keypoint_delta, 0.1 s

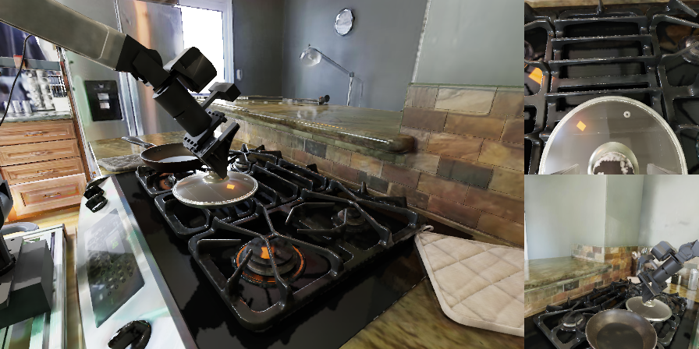R -104 201 559, 54 77 34, 53 0 -85, 74. Camera 307, 0 36 93, 100 -1 0

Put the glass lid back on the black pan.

R500505500501499501501499501
